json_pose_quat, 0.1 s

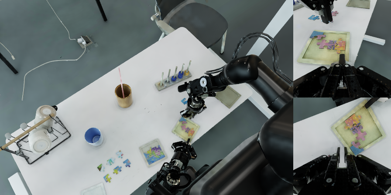R 303 -163 41, -9 0 -100, 31 95 -3, 12. L 218 -71 19, 35 -80 -49, -91 -40 0, 0. Camera 157 236 1108, 32 -24 -92, -60 -80 0
{"right": {"position": [0.303, -0.163, 0.041], "rotation": [0.046, -0.156, -0.987, 0.008], "gripper": 0.012}, "left": {"position": [0.218, -0.071, 0.019], "rotation": [0.276, 0.724, -0.471, 0.421], "gripper": 0.000}}

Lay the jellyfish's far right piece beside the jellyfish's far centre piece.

{"right": {"position": [0.299, -0.146, 0.037], "rotation": [0.050, -0.075, -0.996, 0.008]}}
